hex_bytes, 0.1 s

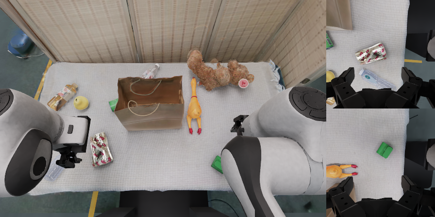R 238 579 119, 1 100 0, -1 0 -100, 85. L -274 577 114, 0 100 0, 2 0 -100, 85. Camera 892, 0 92 39, 100 0 0

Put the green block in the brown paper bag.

7FD81588A7E08708816F7800800800800800800003
